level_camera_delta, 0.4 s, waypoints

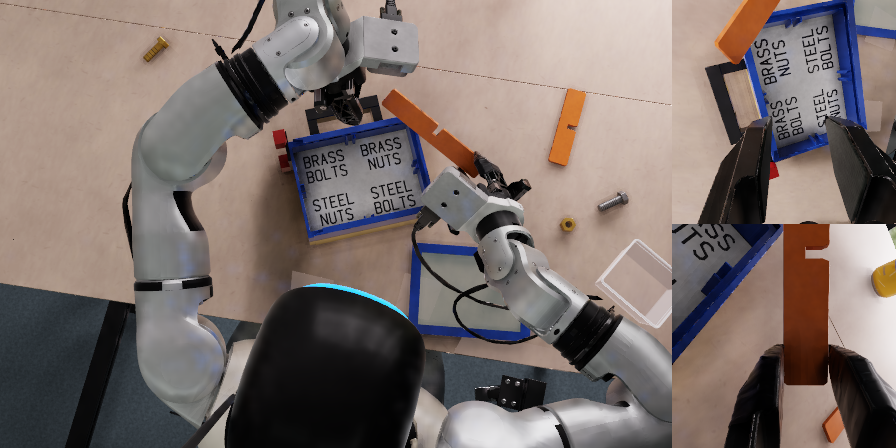R 164 831 225, -16 56 82, 57 -62 53, 25. L 19 738 269, 29 93 -22, 0 -23 -97, 30. Camera 920, 0 98 18, 100 0 0

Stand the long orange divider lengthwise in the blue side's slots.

R467479500524472482475 L510497475491494488501
